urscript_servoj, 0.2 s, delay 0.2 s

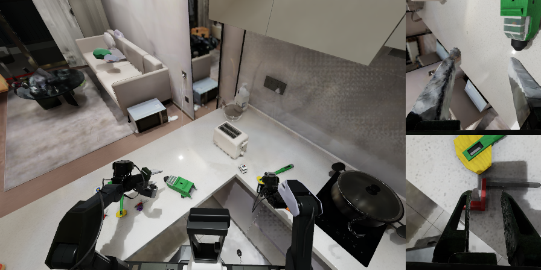R joints 4 119 -42 -38 -11 14, 434 -332 47, 66 -14 -74, -24 -97 -3, 28. L joints 0 85 -54 4 -32 111, 362 244 248, 61 -51 -61, -52 33 -79, 52. Camera -50 2 966, 70 3 -72, 4 -100 0
servoj([0.0718, 2.0832, -0.7280, -0.6617, -0.1879, 0.2461]) # right
rq_move(185) # right
servoj([-0.0041, 1.4905, -0.9390, 0.0747, -0.5509, 1.9458]) # left
rq_move(124) # left

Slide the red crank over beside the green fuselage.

servoj([0.0646, 2.2122, -0.7699, -0.7405, -0.1923, 0.2361]) # right
rq_move(187) # right
rq_move(122) # left
